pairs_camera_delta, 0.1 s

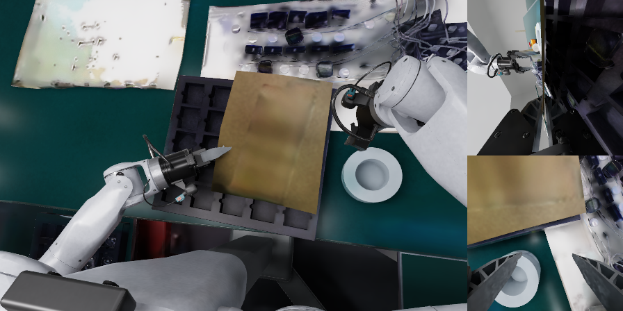R 273 -73 733, 0 7 100, 42 -91 6, 82. L -18 -20 789, 93 -35 8, -5 9 99, 2. Camera 879, -22 -16 -96

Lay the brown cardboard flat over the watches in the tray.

R: position x=+0 y=+0 z=+0 rotation rx=+0.0 ry=+0.0 rz=+0.1 grip=+1 | L: position x=+1 y=+1 z=+4 rotation rx=+0.0 ry=+0.0 rz=-0.1 grip=-2
